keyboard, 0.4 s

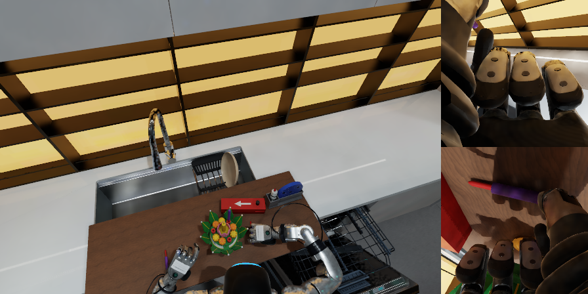R 139 990 304, -12 99 7, 99 12 2, 25, tips 13 -87 144, 10 -124 142, 12 -90 92, 28 -90 92, 44 -95 87. L -107 863 236, 25 38 89, 54 -82 20, 22, tips -7 96 134, -8 130 134, 0 97 84, 14 99 85, 28 102 82. Camera 1038, -1 78 63, 100 1 0

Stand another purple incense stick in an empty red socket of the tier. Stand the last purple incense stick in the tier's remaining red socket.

R> z3 L> a12 f28 s36 k7 e2 l4 z4
